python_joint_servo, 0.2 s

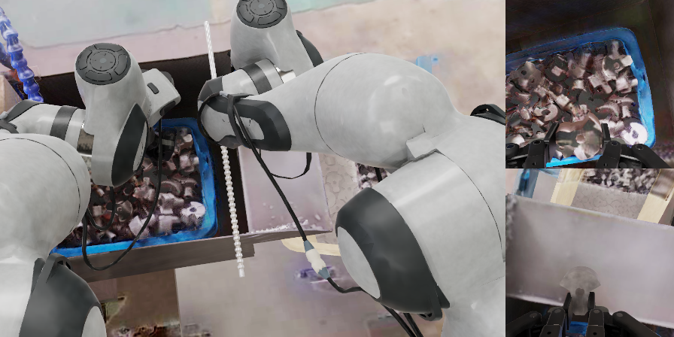R joints 21 21 -2 -125 3 146 96, 527 -64 775, -1 0 -100, -98 -18 1, 20. L joints -6 7 -6 -142 5 149 -3, 468 155 795, 1 3 -100, -24 -97 -3, 50. Camera 58 13 1855, 32 -5 -95, -14 -99 0
right.servo_j([0.366, 0.362, -0.027, -2.186, 0.047, 2.544, 1.682])
right.gripper.move(0.020)
left.servo_j([-0.106, 0.129, -0.099, -2.473, 0.092, 2.592, -0.049])
left.gripper.move(0.050)

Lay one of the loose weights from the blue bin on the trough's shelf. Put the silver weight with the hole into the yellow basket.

right.servo_j([0.371, 0.310, -0.033, -2.214, 0.037, 2.526, 1.689])
right.gripper.move(0.000)
left.servo_j([-0.097, 0.065, -0.114, -2.493, 0.029, 2.545, 0.008])
left.gripper.move(0.009)
